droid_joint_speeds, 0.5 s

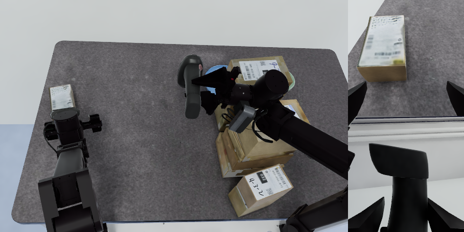R joints 34 89 70 35 -54 -74, 278 55 410, 1 99 17, 4 -17 99, 47. L joints 15 83 36 14 3 2, 387 395 99, 81 17 -56, 20 -98 -1, 90. Camera -116 189 911, 53 -14 -84, -8 -99 11

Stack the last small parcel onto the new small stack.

[0.00, 0.00, 0.00, 0.00, 0.00, 0.00, 0.97, 0.10, 0.16, 0.11, 0.03, 0.03, 0.01, 0.00]
